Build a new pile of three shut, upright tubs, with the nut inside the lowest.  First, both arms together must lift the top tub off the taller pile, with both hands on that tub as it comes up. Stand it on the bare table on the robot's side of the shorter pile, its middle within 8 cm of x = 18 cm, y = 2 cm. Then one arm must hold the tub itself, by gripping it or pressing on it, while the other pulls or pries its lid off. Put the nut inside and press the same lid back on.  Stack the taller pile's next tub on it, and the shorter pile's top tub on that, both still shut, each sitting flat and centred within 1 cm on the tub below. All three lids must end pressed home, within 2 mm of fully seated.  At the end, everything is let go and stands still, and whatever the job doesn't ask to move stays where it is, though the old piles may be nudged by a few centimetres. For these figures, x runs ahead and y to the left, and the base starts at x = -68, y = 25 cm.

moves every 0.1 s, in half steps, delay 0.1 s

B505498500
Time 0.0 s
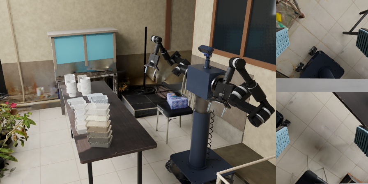C521 R532674830474596490414481547086 L627674600473596488413481546086 E500532

B509496500
B514494500
B516493500
B517492500
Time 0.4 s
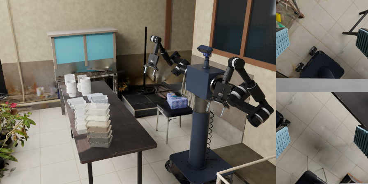C521 R530674830474596490414481547086 L625674600473596488413481546086 E500532

B517492500
B517492500
B517492500
B517493500
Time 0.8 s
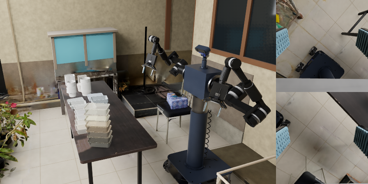C521 R525674830474596490414481547086 L620674600473596488413481546086 E500532

B517493500
B518493500
B518492500
B518492500
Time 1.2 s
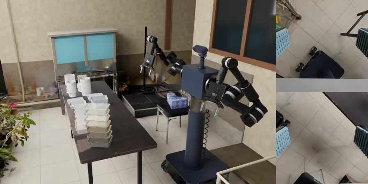C521 R521674830474596490414481547086 L615674600473596488413481546086 E500532

B517492500
B517492500
B517492500
B517492500
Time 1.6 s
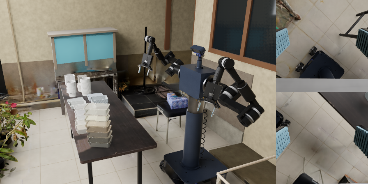C521 R516674830474596490414481547086 L610674600473596488413481546086 E500532

B517492500
B517492500
B517493500
B517493500
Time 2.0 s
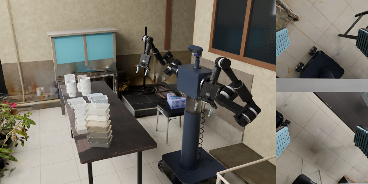C521 R511674830474596490414481547086 L605674600473596488413481546086 E500532

B517493500
B517492500
B517492500
B517492500
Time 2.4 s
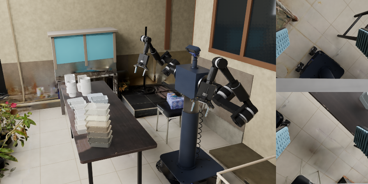C521 R506674830474596490414481547086 L600674600473596488413481546086 E500532

B518492500
B518492500
B518492500
B517492500
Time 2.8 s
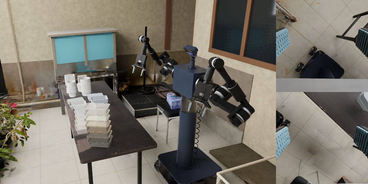C521 R501674830474596490414481547086 L595674600473596488413481546086 E500532

B517492500
B517492500
B517493500
B517493500
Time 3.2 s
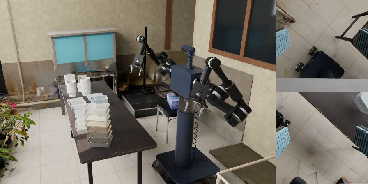C521 R496674830474596490414481547086 L590674600473596488413481546086 E500532

B517493500
B517492500
B517492500
B517492500
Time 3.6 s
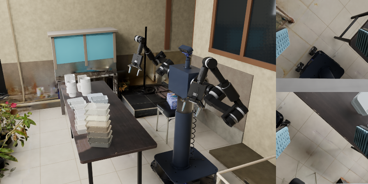C521 R491674830474596490414481547086 L585674600473596488413481546086 E500532

B517492500
B517492500
B517492500
B517492500
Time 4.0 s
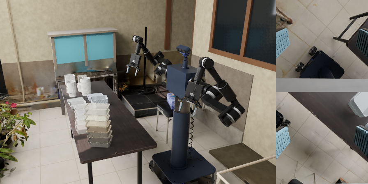C521 R486674831474596490414481547086 L581674601473596488413481546086 E500532

B517492500
B518493500
B518493500
B518493500
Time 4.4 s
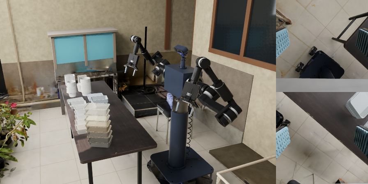C521 R481674831474596490414481547086 L576674601473596488413481546086 E500532

B517492500
B517492500
B517492500
B517492500
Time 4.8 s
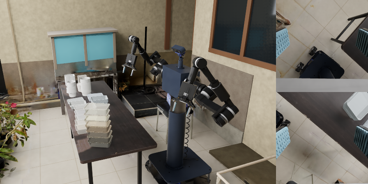C521 R476674831474596490414481547086 L571674601473596488413481546086 E500532

B517492500
B517492500
B517492500
B517492500
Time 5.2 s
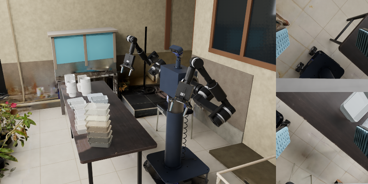C521 R472674831474596490414481547086 L566674601473596488413481546086 E500532

B517493500
B517493500
B517493500
B517492500
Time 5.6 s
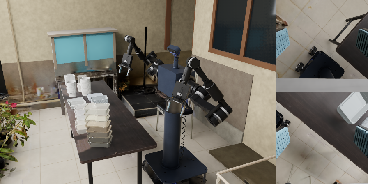C521 R467674831474596490414481547086 L561674601473596488413481546086 E500532

B517492500
B518492500
B518492500
B518492500
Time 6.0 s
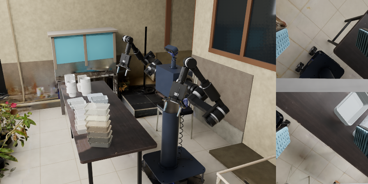C521 R462674831474596490414481547086 L556674601473596488413481546086 E500532

B517492500
B517492500
B517492500
B517492500
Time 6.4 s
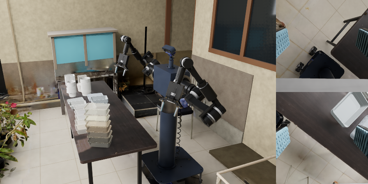C521 R457674831474596490414481547086 L551674601473596488413481546086 E500532

B517493500
B517493500
B517493500
B517492500
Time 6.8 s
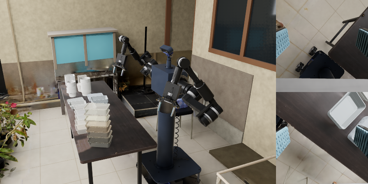C521 R452674831474596490414481547086 L546674601473596488413481546086 E500532

B517492500
B517492500
B517492500
B517492500
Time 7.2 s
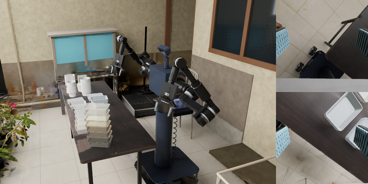C521 R447674831474596490414481547086 L541674601473596488413481546086 E500532

B517492500
B518492500
B518492500
B518493500
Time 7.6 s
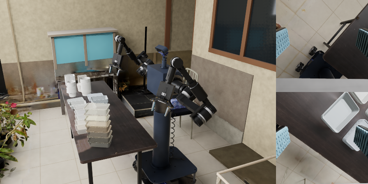C521 R442674832474596490414481547086 L536674602473596488413481546086 E500532

B517493500
B517493500
B517492500
B517492500
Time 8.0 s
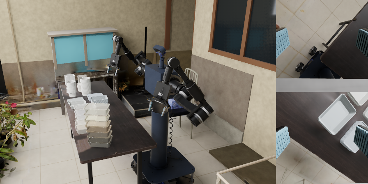C521 R437674831474596490414481547086 L532674601473596488413481546086 E500532

B517492500
B517492500
B517492500
B517492500
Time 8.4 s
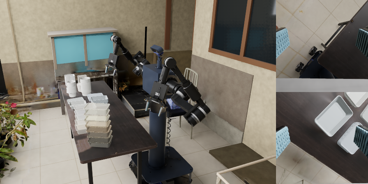C521 R432674832474596490414481547086 L527674602473596488413481546086 E500532

B517492500
B517492500
B513495500
B508497500
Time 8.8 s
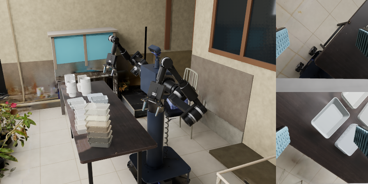C521 R428674832474596490414481547086 L522674602473596488413481546086 E500532

hold
hold
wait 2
R501500487498498499500 L493500501503498499500
R502500475496498500500 L486500503506496500500
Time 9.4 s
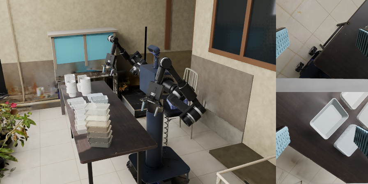C521 R426674831474596490414481547086 L520674602473596488413481545086 E500532

R502498453493496501500 L474498505511494500500
R501498434491494501500 L463498506516490498500
R503498408489492500500 L451498508520486498500
R505496392485490500500 L442498511523484496500
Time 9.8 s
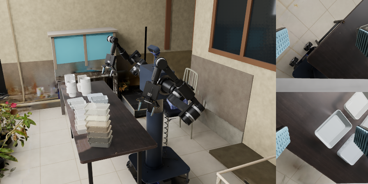C521 R426673819473595483412484545086 L514673603474597496410477537086 E500532

R507496384484490502500 L435496510525484497500
R505496379484490502500 L433496511527482498500
R505498377483488499500 L432498513529482497500
R507498378483488499500 L432498513529484497500
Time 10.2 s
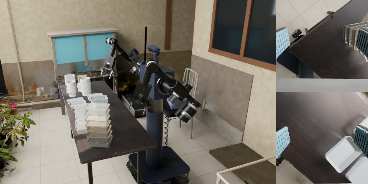C521 R427672794474592469409488540086 L500672605475596512406473519086 E500532

R507496378482490501500 L433496511527482498500
R507496378482490501500 L433496511527482498500
R505498377484488502500 L432496513528482496500
R505498377485488500500 L432496513528482496500
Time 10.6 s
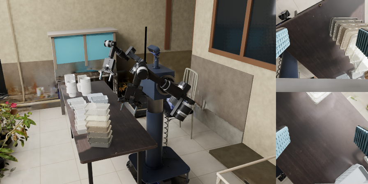C521 R428671767476586455406492534086 L485671607474592529404473500086 E500532

R507498378483490499500 L432498513529482499500
R507498378482490501500 L433498511529482499500
R507498378484488502500 L433496511528482496500
R507498378485488500500 L432496513528482496500
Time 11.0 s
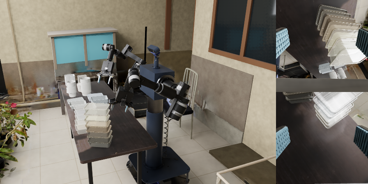C521 R429670740480579442404496527086 L470670610470585544405477481086 E500532

R508498376483490499500 L432496513527482498500
R508498376482490501500 L431496510529482499500
R509498378484490502500 L431496510529482499500
R509498378485490500500 L432496513528482496500
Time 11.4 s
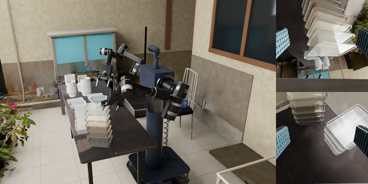C521 R430668713484570431402498520086 L455669612464574557409484463086 E500532

R508500380485488500500 L435496512527482498500
R509500385484490502500 L436496513527484498500
R509500404487492501500 L447498508520486498500
R508500423489492500500 L456498508516488498500
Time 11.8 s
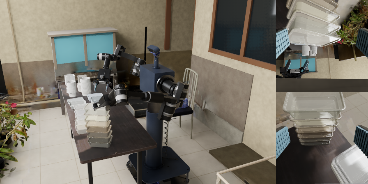C521 R431667688489561422401499513086 L441668614457563565414495449086 E500532

R505500446492494499500 L470498505513492499500
R503500467 L481500505509496499500
R502502484 L490500503
R502502494
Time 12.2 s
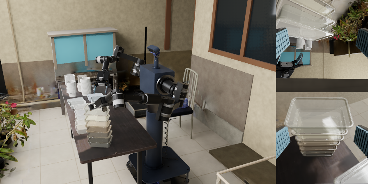C521 R432667678492558419400500510086 L435668615454558568417500444086 E500532

hold
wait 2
R499508497 L496506505500500500460
R500516494 L492514510500500500460
R499532487 L484526517500500500460
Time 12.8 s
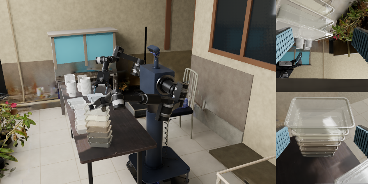C521 R432668677492558419400500510086 L434669616454558568417500444068 E500532

R499544482 L479536524500500500467
R501552481498500499500 L475544529500500500487
R500554478 L473546530
R498554478 L474544531
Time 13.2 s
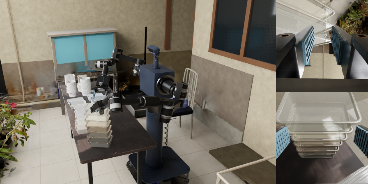C521 R431677673492557418401500510086 L429677621454558568417500444024 E500532

R503552477 L476542531
R501538477 L484532533
R500526474 L492522531
R499514476 L496512524
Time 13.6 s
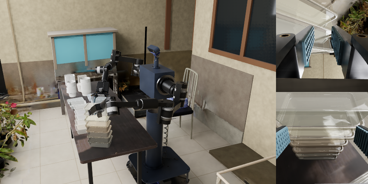C521 R431687668492557418401500510086 L425684628454558568417500444024 E500532

R498506478 L502506520
R499502480 L502502516
R502502486 L501500513
R502502490 L501500509
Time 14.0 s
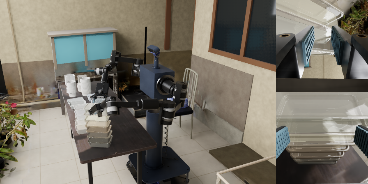C521 R430688664492557418401500510086 L425685633454557568417500444024 E500532

R500500494 L502500505
R500494496 L501494503
R501488498 L499488502
R502478501 L501478503
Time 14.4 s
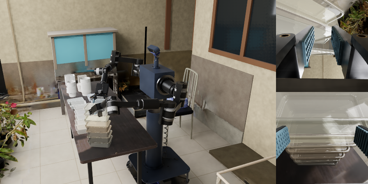C521 R430688663492557418401500510086 L425685633454558567418500443024 E500532

R500470500 L501470503
R501476498 L499476502
R501484498 L499484502
R500492500 L502492501
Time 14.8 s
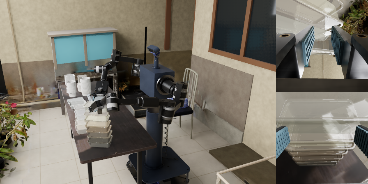C521 R430683663492557418401501510086 L425680633453558567418500443024 E500532

hold
hold
hold
R502498512 L503500514
R504500523499496502500 L506500526
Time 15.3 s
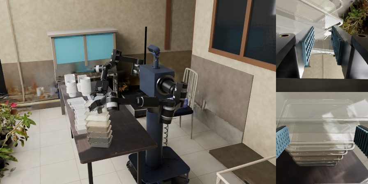C521 R430683663492557418401501510086 L425679633453558567418500443024 E500532

R505500545499488502500 L514500549
R506500565500486500500 L519500569
R506500585501484498500 L525500586499498502500
R508500596501478498500 L529500598
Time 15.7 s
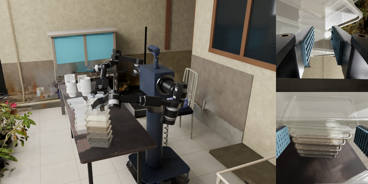C521 R431682675498557418400499501086 L428680645453558567418499442024 E500532

R507500598499478497500 L530500601
R507500598499480497500 L530500601500498500500
R509502599500480500500 L529500603
R506500600500480500500 L529500603
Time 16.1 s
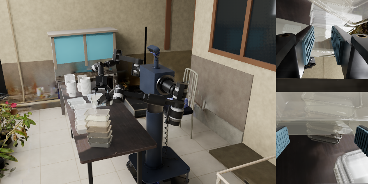C521 R433682696512557419401499484087 L434680666452558566419499441024 E500532

R506500600499480497500 L529500603500498500500
R509500599499480497500 L529500603
R508510590501480498500 L528508596
R507518583501482498500 L524518588499498502500
